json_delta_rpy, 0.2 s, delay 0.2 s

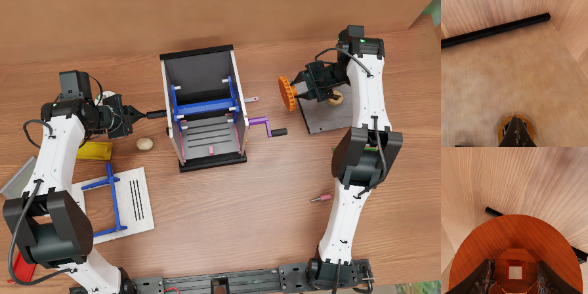R 490 -254 142, 16 59 -79, -89 -25 -37, 28. L 439 175 164, 31 -62 -72, 94 8 33, 0. Camera 54 -9 947, 34 -2 -94, -9 -100 -1

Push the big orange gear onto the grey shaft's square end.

{"right": {"position": {"x": -3.8, "y": 9.5, "z": 2.5}, "rotation": {"roll": 0.7, "pitch": 2.4, "yaw": -1.6}, "grip": 0.00}}
